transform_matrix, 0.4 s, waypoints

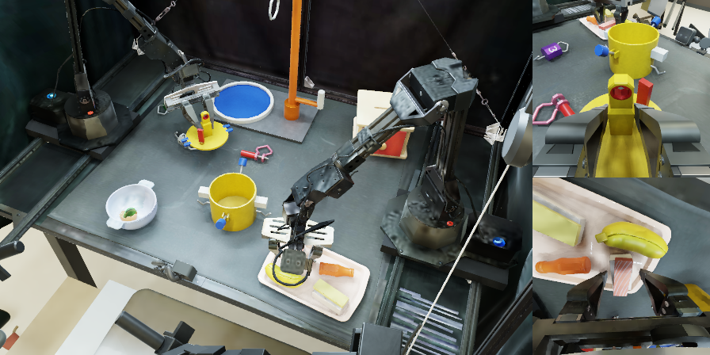R -178 -206 17, -1 4 -100, -23 97 4, 61. L 53 132 103, -59 -71 -39, -77 64 0, 24. Camera -772 -386 948, 62 26 -74, 39 -92 0
right matrix: -0.973 -0.231 -0.010 -0.178 -0.231 0.972 0.040 -0.206 0.001 0.042 -0.999 0.017; gripper: 0.061
left matrix: -0.244 -0.767 -0.593 0.053 -0.298 0.641 -0.707 0.132 0.923 0.004 -0.385 0.103; gripper: 0.024

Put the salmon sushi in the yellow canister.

right matrix: -0.974 -0.225 0.009 -0.171 -0.225 0.974 0.018 -0.212 -0.012 0.016 -1.000 0.013; gripper: 0.062
left matrix: -0.245 -0.768 -0.592 0.053 -0.297 0.641 -0.708 0.132 0.923 0.002 -0.385 0.103; gripper: 0.000
